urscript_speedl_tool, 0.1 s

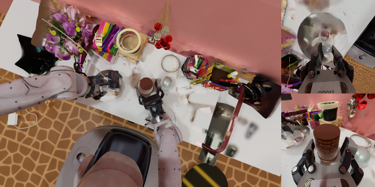R 21 798 130, -37 5 93, 93 1 37, 86. L -156 813 108, 37 93 5, 12 1 -99, 27. Camera 855, 0 99 11, 100 0 0

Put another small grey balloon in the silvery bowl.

speedl(in_tool([-0.001, 0.002, 0.008, 0.00, 0.00, 0.00]), a=5) # right
rq_move(87) # right
speedl(in_tool([-0.001, -0.009, 0.015, 0.03, 0.02, 0.05]), a=5) # left
rq_move(170) # left
